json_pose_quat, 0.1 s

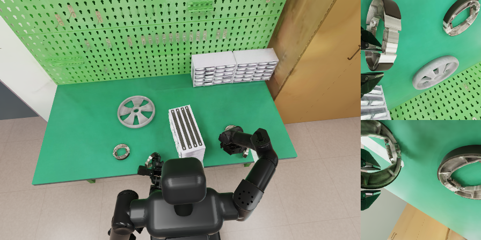R 436 -463 94, 29 -80 -53, 57 -30 77, 34. L 393 161 92, 88 20 -43, 47 -44 77, 35. Camera -119 5 1371, 52 -2 -85, -6 -100 -2
{"right": {"position": [0.436, -0.463, 0.094], "rotation": [0.486, 0.806, 0.338, -0.022], "gripper": 0.034}, "left": {"position": [0.393, 0.161, 0.092], "rotation": [0.205, 0.690, 0.490, 0.492], "gripper": 0.035}}

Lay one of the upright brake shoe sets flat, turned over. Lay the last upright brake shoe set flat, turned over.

{"right": {"position": [0.436, -0.465, 0.094], "rotation": [0.486, 0.807, 0.335, -0.025], "gripper": 0.000}, "left": {"gripper": 0.000}}
